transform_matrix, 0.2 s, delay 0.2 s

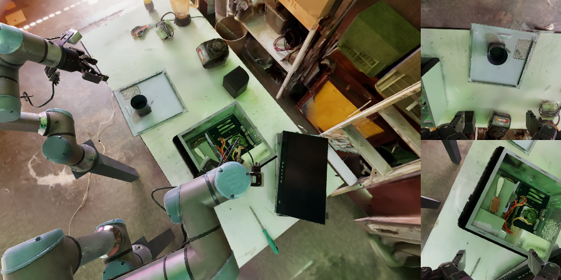R 545 -244 412, 11 7 -99, 91 39 13, 88. L 375 372 440, 49 1 -87, -3 100 -1, 87. Camera 449 -277 1158, 16 23 -96, 83 -56 0
right matrix: -0.398 0.911 0.109 0.545 0.917 0.392 0.073 -0.244 0.024 0.130 -0.991 0.412; gripper: 0.088
left matrix: -0.872 -0.033 0.488 0.375 -0.033 0.999 0.008 0.372 -0.488 -0.009 -0.873 0.440; gripper: 0.087

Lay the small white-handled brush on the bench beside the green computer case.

right matrix: -0.124 0.992 0.023 0.586 0.992 0.124 0.022 -0.176 0.019 0.026 -0.999 0.382
